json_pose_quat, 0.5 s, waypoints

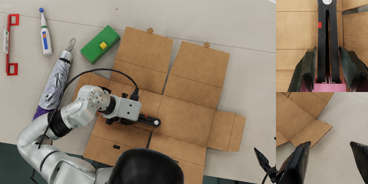R 218 -265 127, 57 58 -58, 71 -70 0, 56. L 194 81 22, 4 -63 -78, -100 -5 -2, 32. Camera 77 26 922, 21 7 -98, 33 -95 0
{"right": {"position": [0.218, -0.265, 0.127], "rotation": [0.174, -0.821, -0.344, -0.421], "gripper": 0.056}, "left": {"position": [0.194, 0.081, 0.022], "rotation": [0.224, 0.681, -0.652, 0.247], "gripper": 0.032}}

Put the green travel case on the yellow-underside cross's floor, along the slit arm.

{"right": {"rotation": [0.173, -0.821, -0.344, -0.421]}, "left": {"position": [0.194, 0.083, 0.032], "rotation": [0.227, 0.681, -0.651, 0.246], "gripper": 0.031}}
